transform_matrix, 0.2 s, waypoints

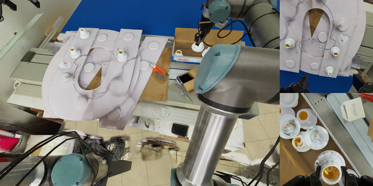R 774 -206 139, 0 0 -100, -81 59 0, 42. L 521 526 484, 41 9 -91, -22 98 0, 88. Camera 78 -7 752, 44 15 -89, 17 -98 -8
right matrix: -0.592 -0.806 0.003 0.774 -0.806 0.592 -0.002 -0.206 0.000 -0.004 -1.000 0.139; gripper: 0.042
left matrix: -0.885 -0.221 0.409 0.521 -0.200 0.975 0.093 0.526 -0.419 0.000 -0.908 0.484; gripper: 0.088

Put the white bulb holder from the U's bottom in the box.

right matrix: -0.592 -0.806 0.003 0.774 -0.806 0.592 -0.003 -0.205 0.001 -0.004 -1.000 0.126; gripper: 0.001
left matrix: -0.885 -0.222 0.409 0.521 -0.201 0.975 0.093 0.526 -0.420 0.000 -0.908 0.484
